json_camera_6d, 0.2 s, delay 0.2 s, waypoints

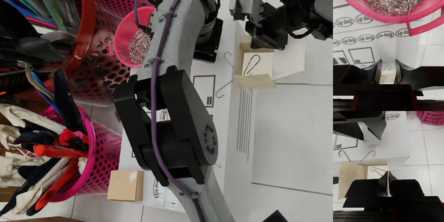R 208 -160 768, -54 13 83, 18 -95 26, 2. L 99 -141 760, 0 16 99, 21 -96 16, 42. Camera 697, -46 -21 -86
{"right": {"position": [0.208, -0.160, 0.768], "rotation": [-0.823, -0.292, -0.488, 0.180, -0.948, 0.263], "gripper": 0.002}, "left": {"position": [0.099, -0.141, 0.760], "rotation": [-0.977, -0.209, 0.038, 0.212, -0.965, 0.155], "gripper": 0.042}}

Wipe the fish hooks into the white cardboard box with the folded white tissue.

{"right": {"position": [0.209, -0.158, 0.769], "rotation": [-0.829, -0.299, -0.472, 0.185, -0.944, 0.273], "gripper": 0.001}, "left": {"position": [0.098, -0.139, 0.760], "rotation": [-0.977, -0.208, 0.038, 0.211, -0.963, 0.166], "gripper": 0.000}}
